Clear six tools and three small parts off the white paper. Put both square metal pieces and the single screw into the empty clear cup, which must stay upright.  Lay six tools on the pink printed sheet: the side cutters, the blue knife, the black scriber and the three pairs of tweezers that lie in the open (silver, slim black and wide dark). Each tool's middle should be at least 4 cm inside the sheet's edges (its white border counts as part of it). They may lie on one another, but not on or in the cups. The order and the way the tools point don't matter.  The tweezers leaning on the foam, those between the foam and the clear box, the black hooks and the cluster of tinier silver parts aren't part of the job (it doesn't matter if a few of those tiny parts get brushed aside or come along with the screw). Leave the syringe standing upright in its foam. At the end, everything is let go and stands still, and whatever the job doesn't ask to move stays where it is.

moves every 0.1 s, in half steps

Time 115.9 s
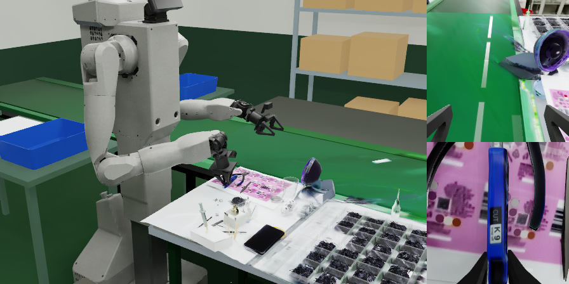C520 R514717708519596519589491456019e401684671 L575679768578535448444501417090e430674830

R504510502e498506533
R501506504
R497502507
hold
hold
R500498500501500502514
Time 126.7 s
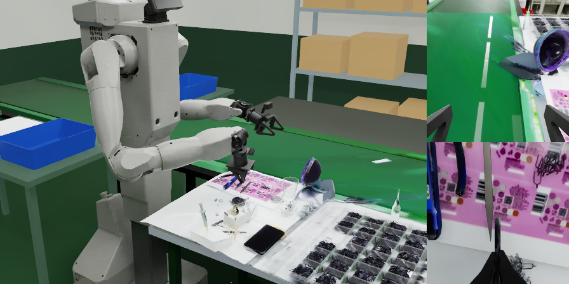C520 R530707691511596524590500457005e422669643 L575679768578535448444501417090e430674830

R543498558
R531494549
R527506547502496499496
R528520539
R528528532
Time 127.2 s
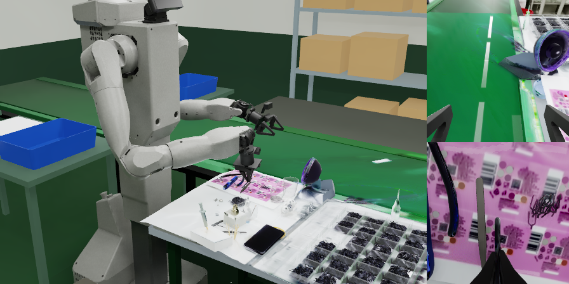C520 R537711702511597523590501457005e431671651 L575679768578535448444501417090e430674830

R521522534e515514548
R513510527e508514540
R506512520
R498520511
R498522501
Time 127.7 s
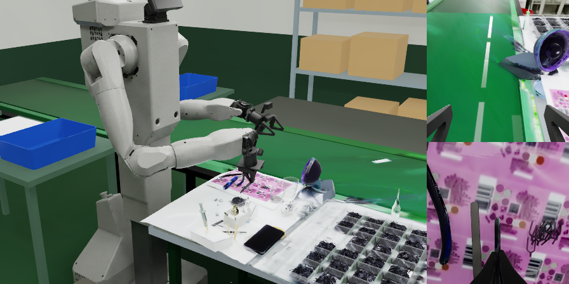C520 R540715707511597523591500458005e433673659 L575679768578535448444501417090e430674830

R499520498
R500514500e494512523
R501512502e493512526
R500514507
R496514512
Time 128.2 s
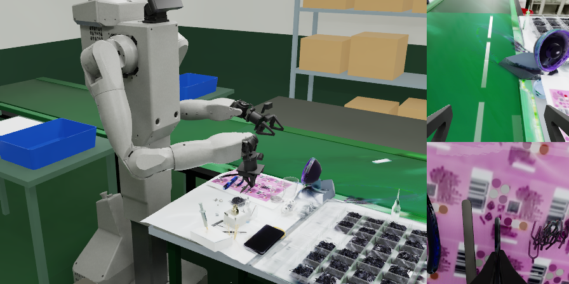C520 R541719706511597523590499457005e431675662 L575679768578535448444501417090e430674830

R498506504
hold
hold
hold
R501496502502500499517
R501496502500500500517
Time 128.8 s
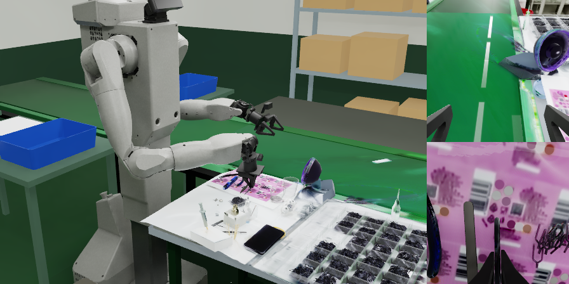C520 R541720707511597523590500457013e431675663 L575679768578535448444501417090e430674830

R506484501500500500514
R513472498
R513458501e517494503
R517444501e520492501
R502446482501502497500
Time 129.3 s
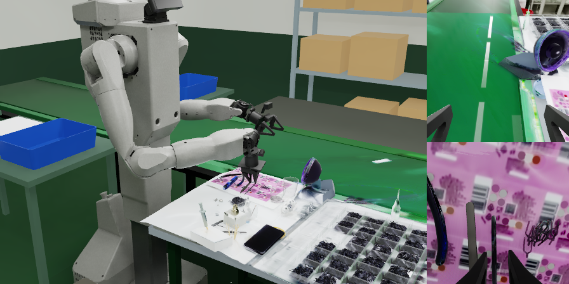C520 R542713707511597524591500458020e433674662 L575679768578535448444501417090e430674830

R484458458500506500500
R469478432500508500500
R465494415498510501500
R461502416498510501500
R457506428498508501500
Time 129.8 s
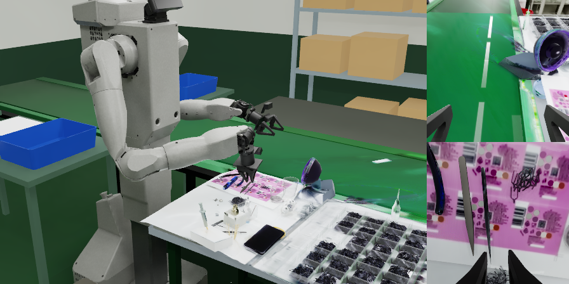C520 R536707692513597522587499452020e426673653 L575679768578535448444501417090e430674830

R454506435499506503500
R457504432499508503500
R475502452500506500500
R475502452500506500500
R467502447500506500500
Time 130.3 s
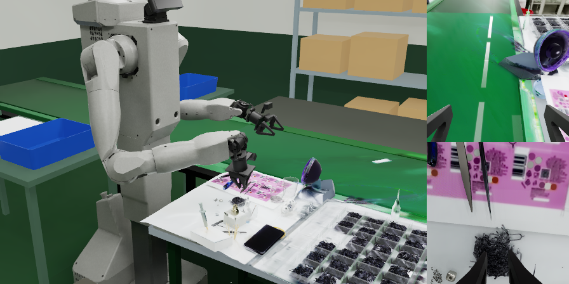C520 R528708679514596522585500447020e416673646 L575679768578535448444501417090e430674830

R461500437500506500500
R458504420498508501500
R460504421498510501500
R458504427498508501500
R457504432498506501500
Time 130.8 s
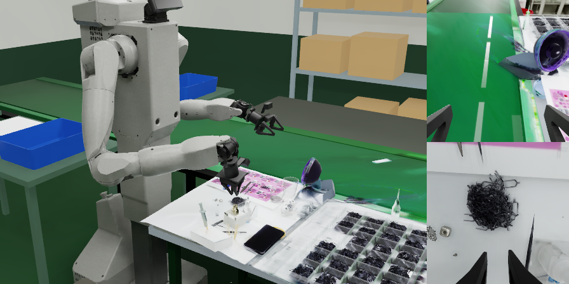C520 R520708663515596522581501442020e405672640 L575679768578535448444501417090e430674830

R459504431498508501500
R461504427498508501500
R460504428498508501500
R460504428498508501500
R459502431500508500500e452478467
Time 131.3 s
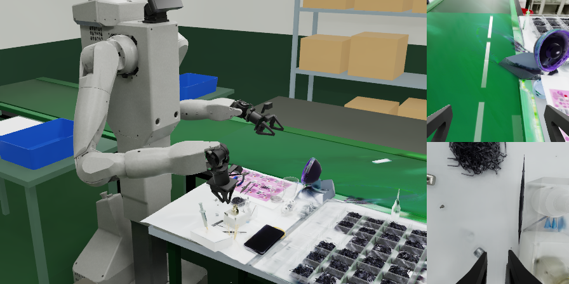C520 R512708648516597521578501437020e396670635 L575679768578535448444501417090e430674830

R460508433500506500500e456478469
R462512436498506501500
R471514445498506501500
R476514463
R482512476
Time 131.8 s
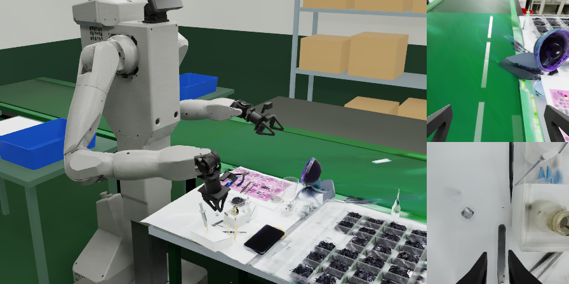C520 R504710634517596520575501434020e388666631 L575679768578535448444501417090e430674830

R488514482
R493516486
R494518487
R493516490
R494516492
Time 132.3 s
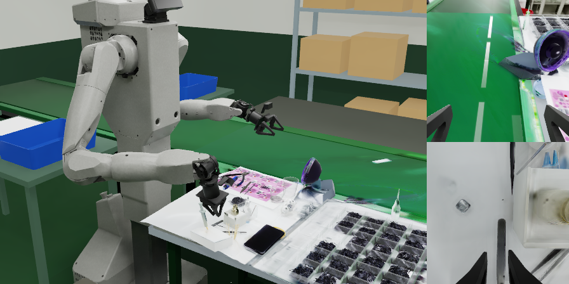C520 R503714632517596520575501434020e386667631 L575679768578535448444501417090e430674830

R496514491
R496514491
R496510493
R497504495
hold
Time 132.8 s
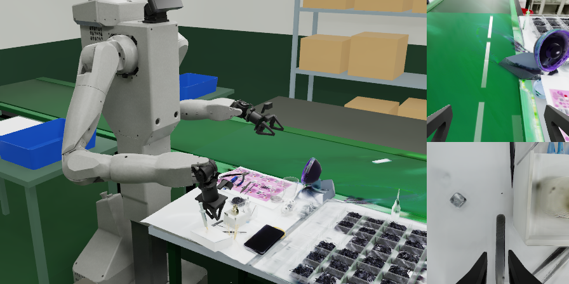C520 R502716631517597520575501434020e385667632 L575679768578535448444501417090e430674830

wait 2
R501506497497502499507
R500512500497502499507
R498516501500500500504
R498516501
R499516503
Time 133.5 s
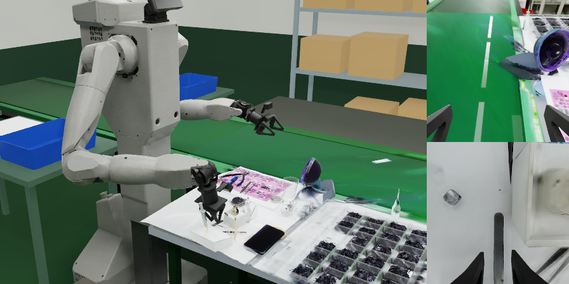C520 R502718630517597519575500433026e385667632 L575679768578535448444501417090e430674830

R499514503
R499514503
R499514503
R501514502
R499514503
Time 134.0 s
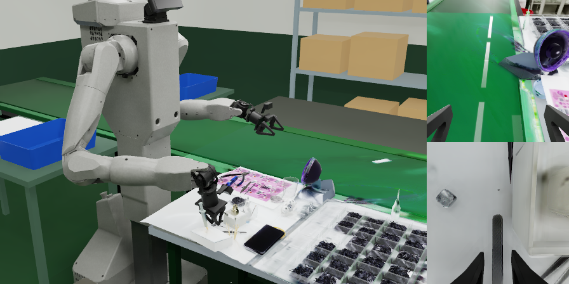C520 R502721630518597519575500433026e385668633 L575679768578535448444501417090e430674830

R499510503
R499508503
R499508503
R498508504
R499508503
R499508503
R500500500
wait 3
R500500500500500500473
R500500500500500500473
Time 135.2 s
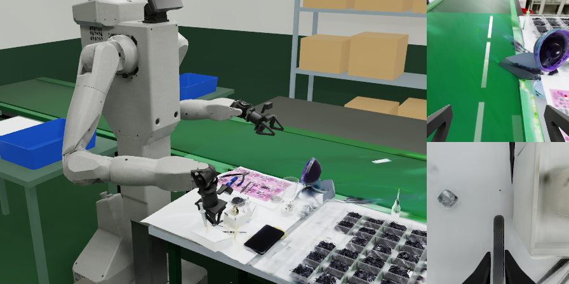C520 R502721630517596520575500434012e385668633 L575679768578535448444501417090e430674830

R502500499499500498486
R502500499500500500491
R502500499500500500491
R502500499500500500491
hold
R502488499
R502474499
R500456500
R502444499
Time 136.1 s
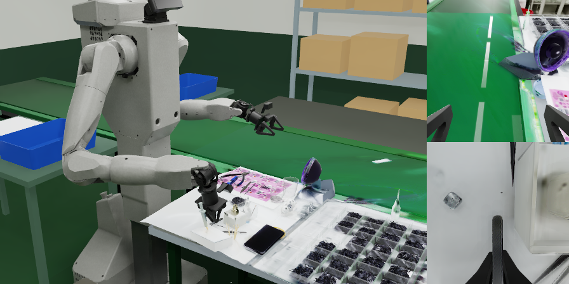C520 R502718631517596520575501433010e386668633 L575679768578535448444501417090e430674830

R512436511499496498491
R521436527
R532452551499494498491
R537472567502492499491
R538484575503492501491
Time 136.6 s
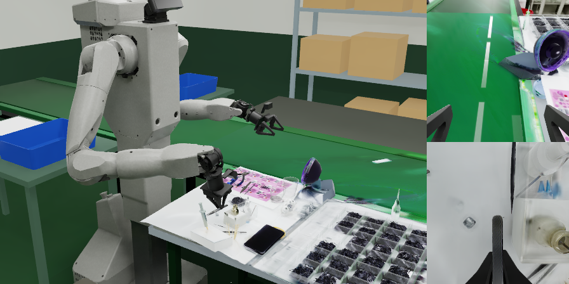C520 R507709640516597519577500436010e391666631 L575679768578535448444501417090e430674830

R526486553e529500500
R528486546502496499491e529498497
R532486548501496497491
R540486557499494498491
R529490550
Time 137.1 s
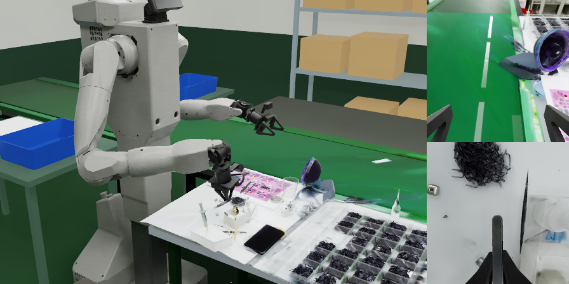C520 R513708651516597519579499439010e398668633 L575679768578535448444501417090e430674830

R528490553502494499491
R531490554
R537492562502494499491
R528488553504494499491
R528488553503494501491
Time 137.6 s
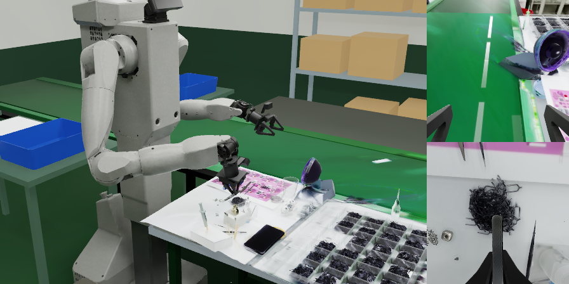C520 R521708667515596522582500443010e407670638 L575679768578535448444501417090e430674830

R531492554
R539492563500496500491
R528488553502494499491
R527488554502494499491
R529490555503496501491
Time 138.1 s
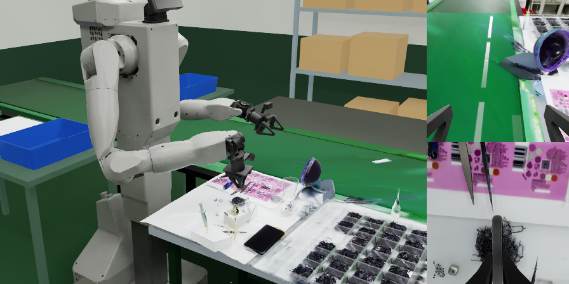C520 R527708678515597521584499446010e415671642 L575679768578535448444501417090e430674830

R538490564503494501491
R527490554503494501491
R527488554502494499491
R529492555
R538492564500496500491
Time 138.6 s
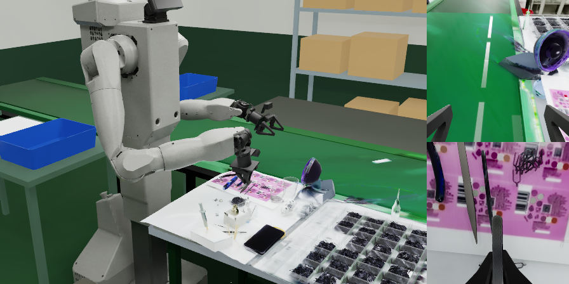C520 R535708691514597521586499449010e425672649 L575679768578535448444501417090e430674830

R527490554
R527488554503494501491e533506543
R531490554503494501491e537506548
R538494564
R523492559504494499491
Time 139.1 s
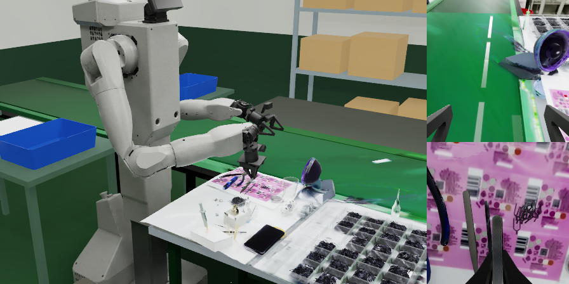C520 R542708705512597523588500452010e434672659 L575679768578535448444501417090e430674830

R522492558502494499491
R531492554500496500491
R541496562500494500491
R528492553e530498545
R524504551e522504550
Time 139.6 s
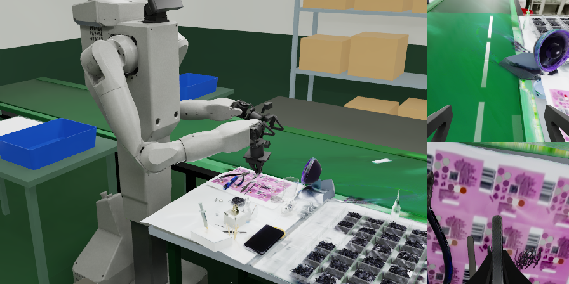C520 R548708716512597522590499456010e442672668 L575679768578535448444501417090e430674830

R523518545503498501491
R517530544
R512526540501496502491
R508512526
R504512517
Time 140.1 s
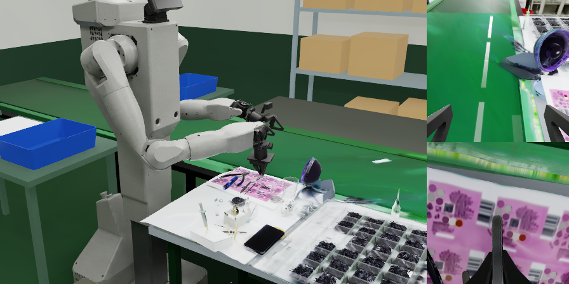C520 R553713725511597523590500457010e445672677 L575679768578535448444501417090e430674830

R502516506
R499518506
R496518505e492508520
R498514504e492508520
R497512507
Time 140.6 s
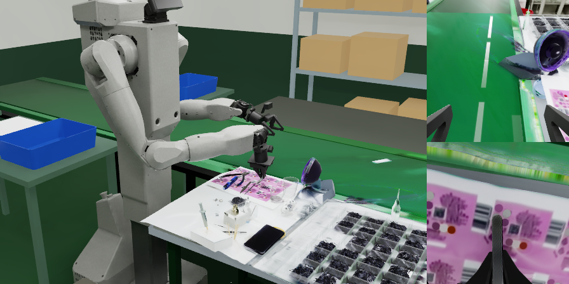C520 R554717725512597522590498457010e444673680 L575679768578535448444501417090e430674830

R497512507
R501510504
R499504503
hold
R498496501
hold
R497498502
R498498501
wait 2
R500498500500500500514
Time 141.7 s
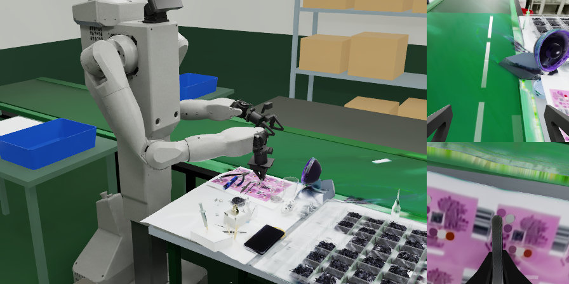C520 R554720726512597523591499457010e444673681 L575679768578535448444501417090e430674830

R500498500500500500509
R507486500500500500507
R513472501
R514456503
R516444502
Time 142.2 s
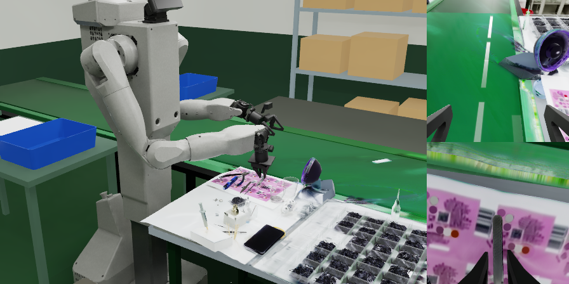C520 R554716726510597524590501457018e445672680 L575679768578535448444501417090e430674830

R503446476498504494500
R490458449496510491500
R477480426494512492500
R473502410493514493500
R468512413491514494500e443524476
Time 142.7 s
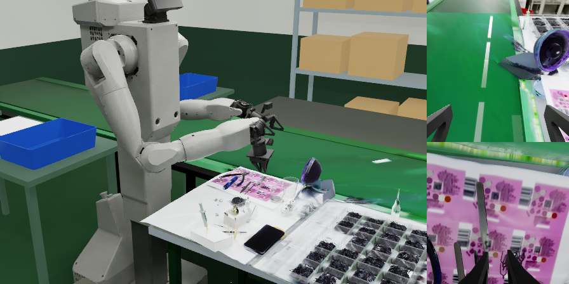C520 R552707713520596519587492451018e440673672 L575679768578535448444501417090e430674830

R476510446495508496500e456520498
R477506455498508497500
R474502457498508494500
R474498433494512492500
R479506437495510496500e458518506
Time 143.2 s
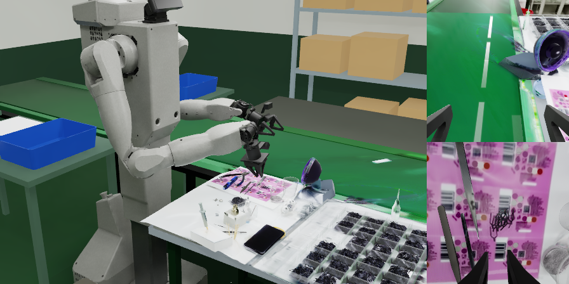C520 R548706699527595514581485444018e430677669 L575679768578535448444501417090e430674830

R478510438493508497500e460518515
R474506450497508495500
R471504452497508492500
R479504454497508495500e464514514
R479504437495510496500e466514518
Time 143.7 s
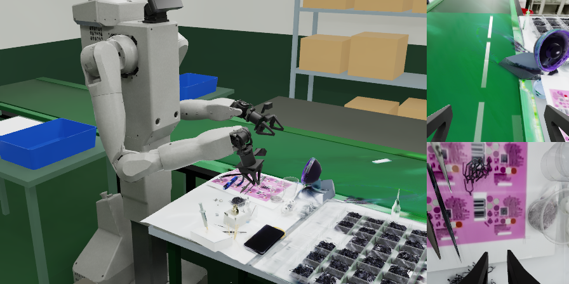C520 R543706686532594509576480439018e421680670 L575679768578535448444501417090e430674830

R476506442494510494500
R473504448496508493500
R479504458497506495500e472510519
R480510441495508496500e473510525
R480514448496508498500
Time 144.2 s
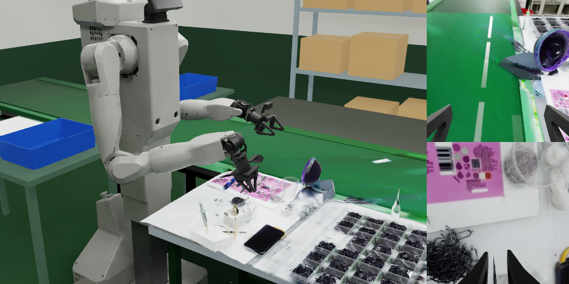C520 R539707670537593501570473433018e414683673 L575679768578535448444501417090e430674830

R481516467499504498500
R484510465498504497500e481506518
R488504464498504497500e488506525
R491514479
R498520504
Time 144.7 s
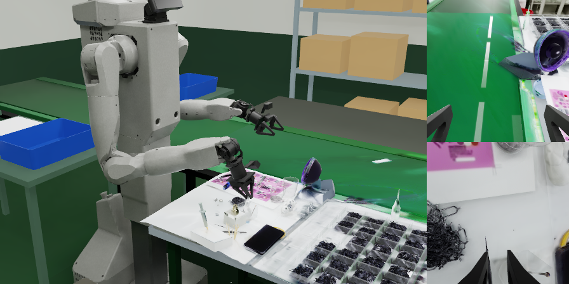C520 R535710662538592499567472432018e410684677 L575679768578535448444501417090e430674830

R499518503
R497516495e499504524
R497514492e501504526
R498516497
R498516504
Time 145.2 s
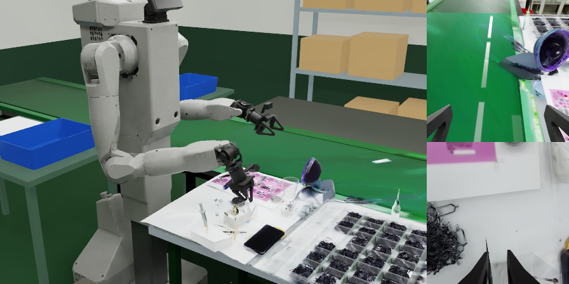C520 R535714661538592500567472432018e409685680 L575679768578535448444501417090e430674830

R499512498
R499508498
hold
hold
hold
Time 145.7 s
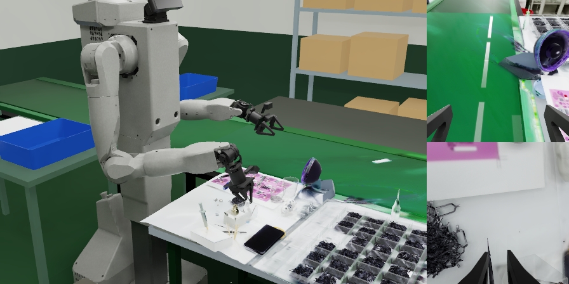C520 R534715661538592500568472432018e409685681 L575679768578535448444501417090e430674830

R500506500500500500482
R499512503500500500482
R499514503500500500494
R501514504
R501514504
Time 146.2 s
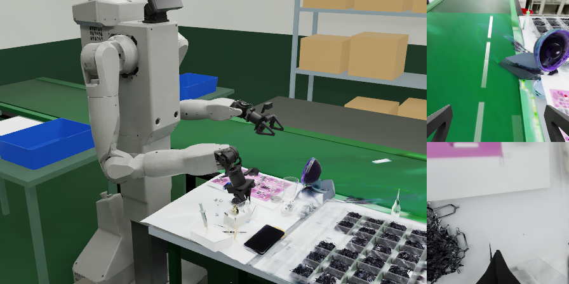C520 R534717661538592500568472432000e409685681 L575679768578535448444501417090e430674830

R502512503
R499514503e502502518
R499514503e502502518
R501514504
R500508507
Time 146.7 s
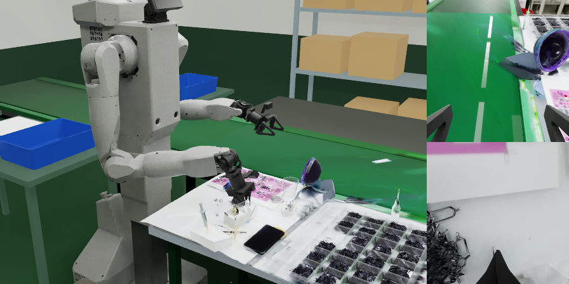C520 R534721661539592500567472432000e408685684 L575679768578535448444501417090e430674830

R499502503
R499502503
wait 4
R496500505
R492500510
R489502512
R487504513
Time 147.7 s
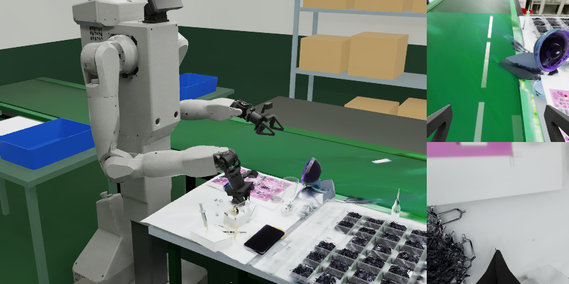C520 R534721663539592500568471432000e407686685 L575679768578535448444501417090e430674830

R488506511
R488506508
R492504506
R495506503
R497506502
